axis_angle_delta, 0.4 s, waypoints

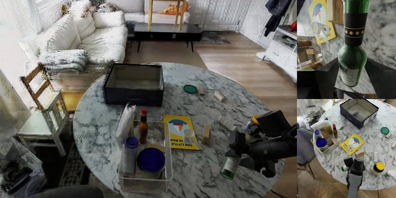R 352 -4 79, 54 17 -83, -70 -45 -55, 43. Camera 289 462 608, 59 -51 -62, -63 -77 4

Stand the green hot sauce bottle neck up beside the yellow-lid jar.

position: 1.2 -7.1 1.4; rotation: -0.81 -0.52 0.28 45.4; gripper: 3.2
